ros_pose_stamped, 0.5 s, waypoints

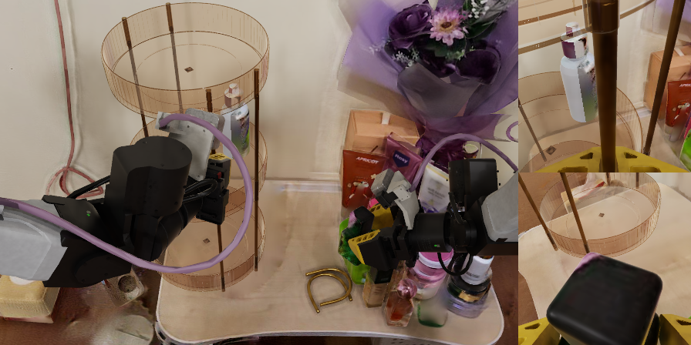R 306 -160 167, 33 84 -43, 91 -40 -9, 51. L 287 58 331, 91 -32 -24, -34 -94 -1, 5. Camera -225 -15 806, 72 2 -69, 3 -100 0
right_pose: {position: {x: 0.3056, y: -0.1598, z: 0.1666}, orientation: {x: -0.723, y: -0.440, z: -0.424, w: 0.323}}
right_gripper: {position: 0.0507}
left_pose: {position: {x: 0.2873, y: 0.0583, z: 0.3314}, orientation: {x: 0.776, y: -0.137, z: 0.607, w: 0.102}}
left_gripper: {position: 0.0055}

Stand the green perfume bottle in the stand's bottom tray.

right_pose: {position: {x: 0.3716, y: -0.0668, z: 0.1514}, orientation: {x: -0.631, y: -0.482, z: -0.476, w: 0.378}}
right_gripper: {position: 0.0444}
left_pose: {position: {x: 0.2862, y: 0.0584, z: 0.3237}, orientation: {x: 0.784, y: -0.140, z: 0.596, w: 0.102}}
left_gripper: {position: 0.0002}
